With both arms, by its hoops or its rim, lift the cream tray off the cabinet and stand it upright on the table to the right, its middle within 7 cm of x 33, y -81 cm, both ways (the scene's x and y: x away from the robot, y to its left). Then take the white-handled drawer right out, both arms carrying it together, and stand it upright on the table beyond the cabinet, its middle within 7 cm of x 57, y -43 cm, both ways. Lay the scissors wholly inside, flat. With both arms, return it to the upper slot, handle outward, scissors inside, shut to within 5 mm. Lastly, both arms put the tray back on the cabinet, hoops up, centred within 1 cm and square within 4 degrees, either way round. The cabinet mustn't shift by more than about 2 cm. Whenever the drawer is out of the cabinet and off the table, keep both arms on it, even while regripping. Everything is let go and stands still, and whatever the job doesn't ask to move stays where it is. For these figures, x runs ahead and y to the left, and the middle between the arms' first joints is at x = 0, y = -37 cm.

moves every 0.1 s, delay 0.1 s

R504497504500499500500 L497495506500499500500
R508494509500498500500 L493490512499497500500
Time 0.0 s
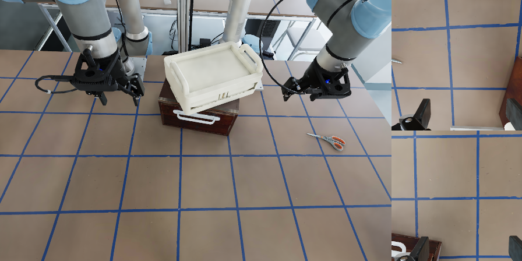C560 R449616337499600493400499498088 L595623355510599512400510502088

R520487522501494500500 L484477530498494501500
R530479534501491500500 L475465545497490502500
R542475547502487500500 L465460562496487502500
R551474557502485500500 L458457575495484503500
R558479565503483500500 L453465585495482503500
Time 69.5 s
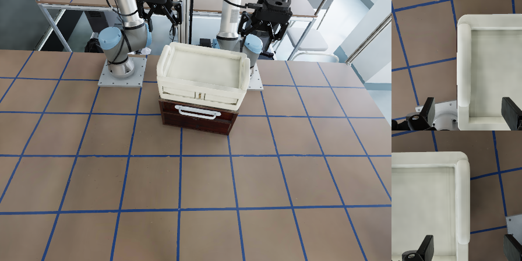C560 R475601407500600500401500516079 L555601393500600500401500517079

hold
hold
hold
hold
hold
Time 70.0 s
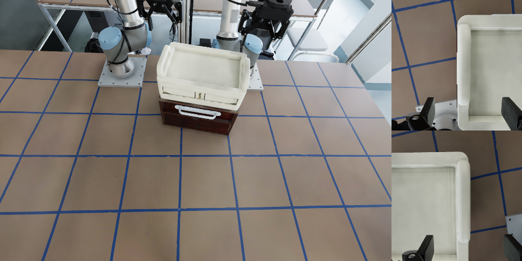C560 R475600407500600501401500516079 L555600393500600500401500516079

hold
hold
hold
hold
hold
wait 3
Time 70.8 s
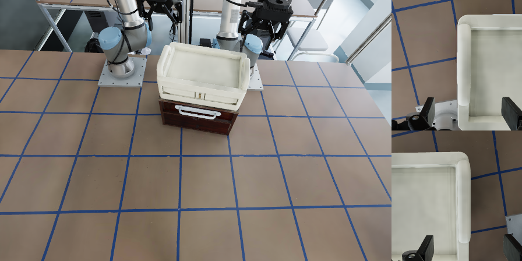C560 R475601407500600500401500516079 L555601393500600500401500516079

hold
hold
hold
hold
hold
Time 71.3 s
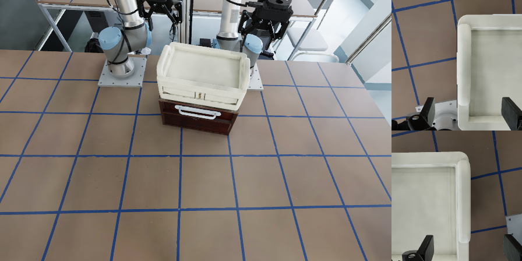C560 R475601407500600501401500516079 L555601393500600500401500516079

done
